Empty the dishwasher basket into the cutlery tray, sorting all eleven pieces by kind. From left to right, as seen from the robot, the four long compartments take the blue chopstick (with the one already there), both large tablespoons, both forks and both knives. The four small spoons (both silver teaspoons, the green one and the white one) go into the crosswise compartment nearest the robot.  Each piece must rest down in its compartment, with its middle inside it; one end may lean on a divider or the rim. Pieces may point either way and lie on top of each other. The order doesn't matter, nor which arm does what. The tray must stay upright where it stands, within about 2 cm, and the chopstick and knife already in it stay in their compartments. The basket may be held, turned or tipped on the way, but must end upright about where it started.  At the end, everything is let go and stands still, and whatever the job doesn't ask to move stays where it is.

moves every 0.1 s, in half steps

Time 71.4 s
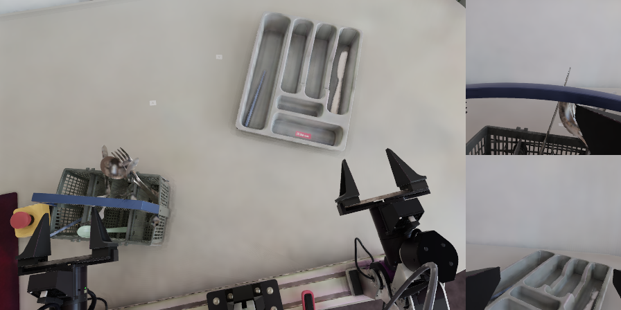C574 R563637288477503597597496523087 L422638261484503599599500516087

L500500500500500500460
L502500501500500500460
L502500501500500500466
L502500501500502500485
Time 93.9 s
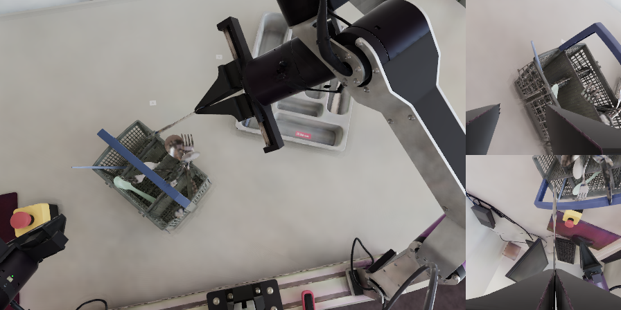C574 R486593291418556487537534414002 L418638256504575565588466534038

R519508518513504500499
R536520532520506496499
R550522541527508494499
R560530543528508490499
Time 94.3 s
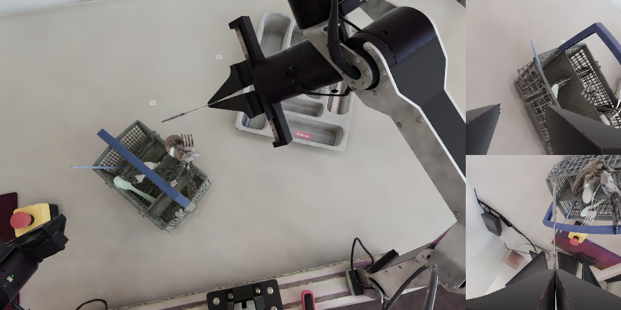C574 R491598296421561497538545419002 L418638256504575565588466534038

R561536540525508487499
R562540536523508486499
R561540533523508486499
R560542529522508484499
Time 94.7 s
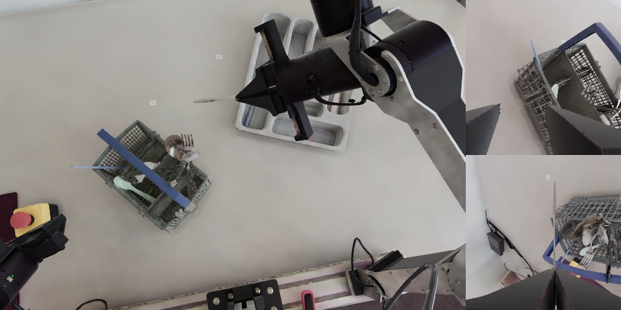C574 R501606303428568510541554426002 L418638256504575565588466534038

R560544529522506484499
R560546529522506484499
R562546529522508482499
R561546527522508482499
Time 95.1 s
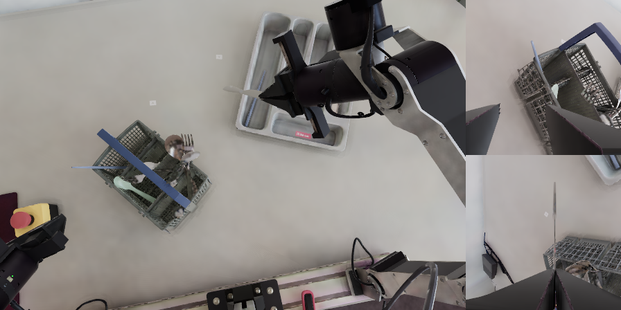C574 R511615308437574523546560435002 L418638256504575565588466534038

R561544525522508484499
R563546526520508481499
R563546526520508481499
R561546527522508482499
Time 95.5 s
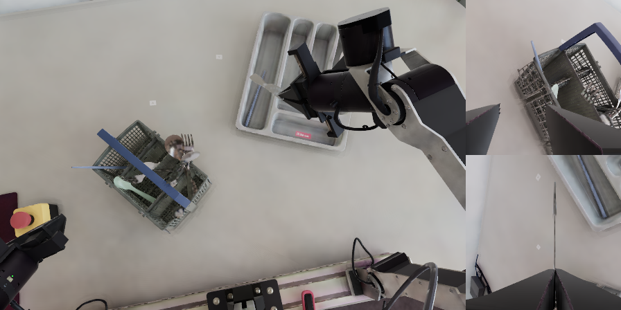C574 R521624313448577537553563443002 L418638256504575565588466534038

R561546525522508482499
R564548524520508481499
R564548524518508481499
R563546526519508479499
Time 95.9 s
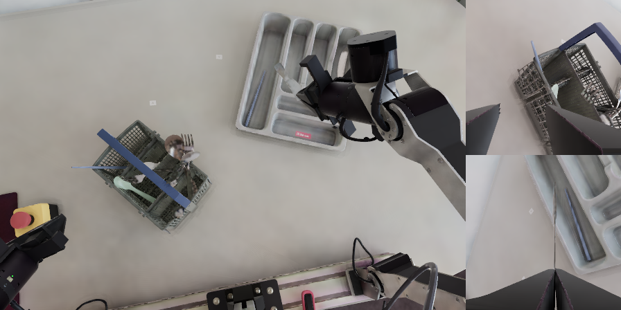C574 R532633318460577549560563450002 L418638256504575565588466534038

R563546526519508479499
R563546526518508481499
R563546526518508481499
R563546526519510479499
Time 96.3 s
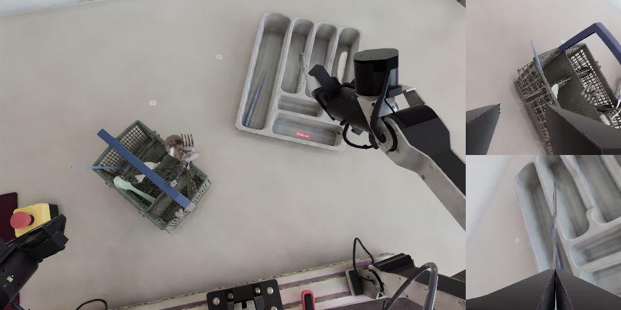C574 R542641323473575561567560457002 L418638256504575565588466534038

R564546524517510478499
R564548524517508478499
R563548526517508480499
R562552523515508479499
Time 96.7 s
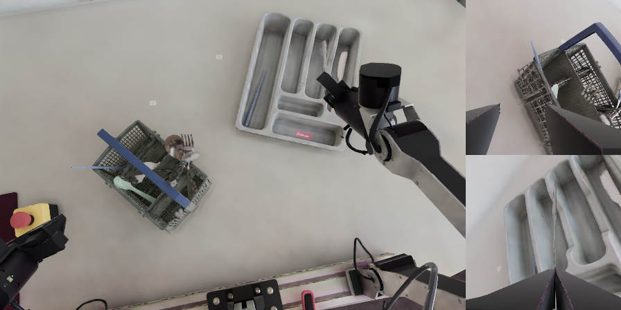C574 R552648329486568572574555462002 L418638256504575565588466534038

R563558521513508477499
R561562521511506476499
R559564520509506478499
R551568518506502479499
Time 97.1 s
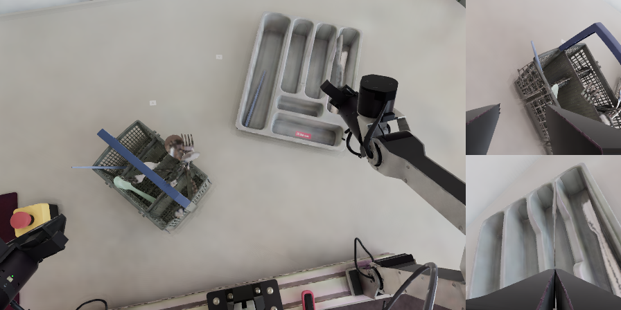C574 R561658334497562578582546466002 L418638256504575565588466534038

R542566513506500481499
R531550507502502486499
R526544504501502490499
R523538507503500490499
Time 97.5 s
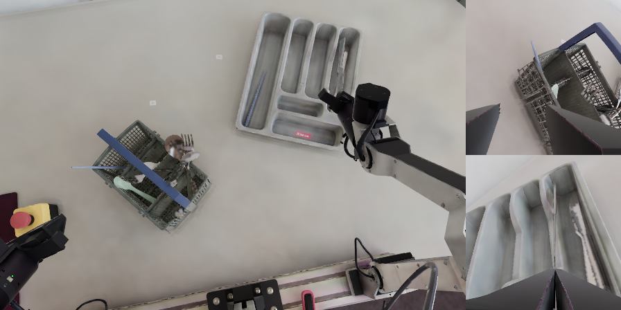C574 R564666336501560580587539469002 L418638256504575565588466534038

R521534506501500490499
R520532502499500491499
R518524503502500494499
R518520503502502494499
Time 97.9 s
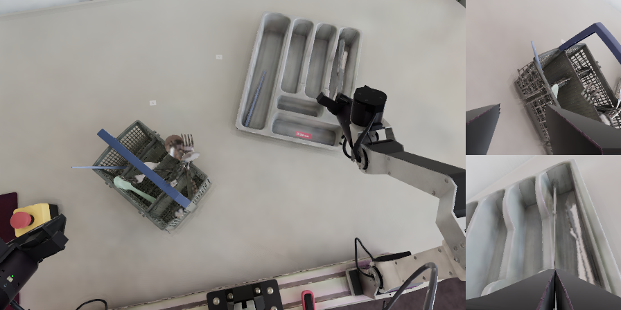C574 R566671337502559581589535472001 L418638256504575565588466534038

R515520500500502494499
R515518500
R514518502501500496499
R514514502
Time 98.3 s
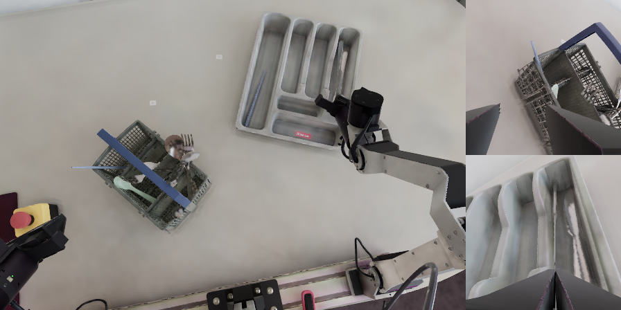C574 R566674338503558581590533473001 L418638256504575565588466534038

R515510498
R513504498
R511502499
R511502499
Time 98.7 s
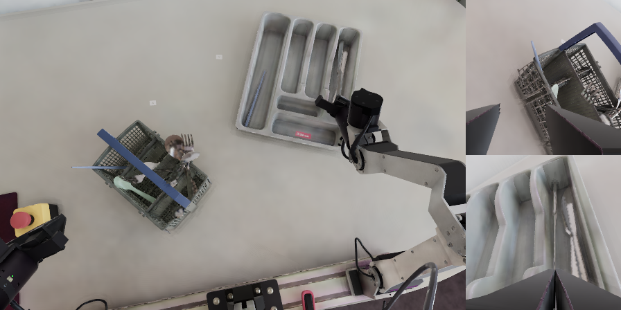C574 R567675338504558581590532472001 L418638256504575565588466534038

R511502499
R509500499
R506500500
hold
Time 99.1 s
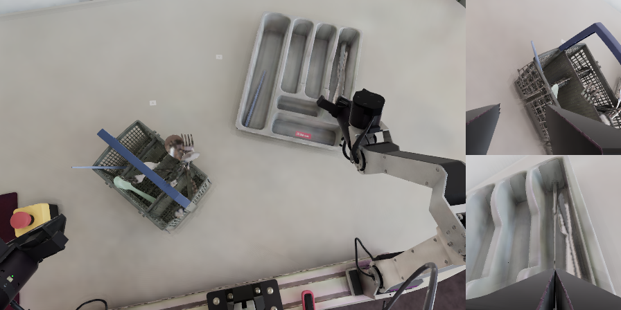C574 R568675338505558581590532472001 L418638256504575565588466534038

hold
hold
hold
R500500500501500498515
R500500500501500498515
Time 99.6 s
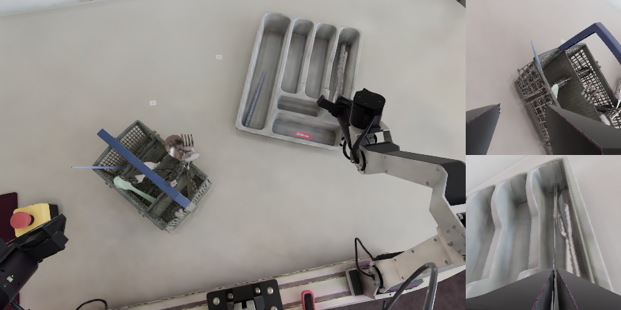C574 R568674338505558581590532472009 L418638256504575565588466534038

R499500498500500500511
R499502498
R499502498
hold
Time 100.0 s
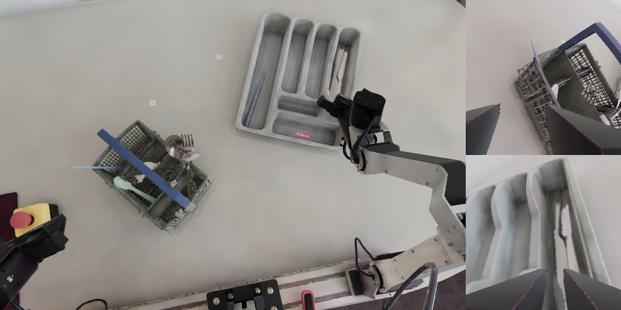C574 R568674338505558581590532472015 L418638256504575565588466534038

hold
R499484498
R497468495
R489446495502494494500
